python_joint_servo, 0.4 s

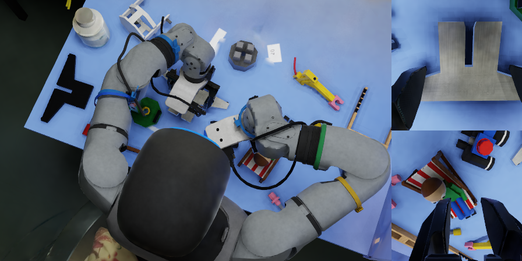R joints -93 -52 78 -42 13 57 72, 200 -68 137, 1 0 -100, 78 63 1, 29. L joints -79 29 -87 53 19 -73 -64, 256 89 27, -26 4 -96, 14 99 0, 79. Camera -14 -32 1008, 20 8 -98, 36 -93 0
right.servo_j([-1.619, -0.912, 1.355, -0.737, 0.230, 1.003, 1.265])
right.gripper.move(0.029)
left.servo_j([-1.379, 0.508, -1.515, 0.928, 0.329, -1.281, -1.122])
left.gripper.move(0.079)

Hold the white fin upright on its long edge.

right.gripper.move(0.030)
left.servo_j([-1.346, 0.476, -1.500, 0.974, 0.446, -1.285, -1.032])
left.gripper.move(0.080)
